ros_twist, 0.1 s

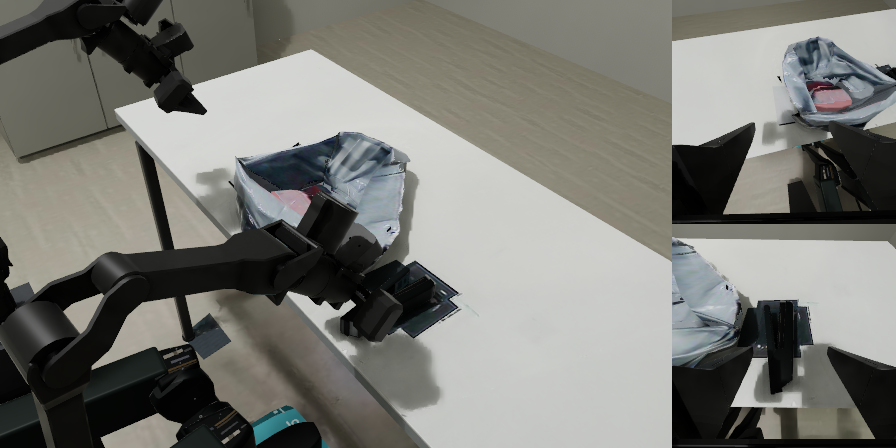R 471 -207 82, 72 1 -69, 2 -100 1, 86. L 433 263 214, 63 -13 -77, -19 -98 1, 86. Camera 58 -688 742, 45 62 -64, 81 -59 0

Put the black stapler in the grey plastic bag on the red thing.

right_twist: {linear: {x: 0.007, y: 0.012, z: -0.010}, angular: {x: 0.01, y: -0.06, z: -0.03}}
right_gripper: {position: 0.086}
left_twist: {linear: {x: -0.011, y: 0.019, z: 0.005}, angular: {x: 0.00, y: 0.00, z: 0.00}}
left_gripper: {position: 0.086}
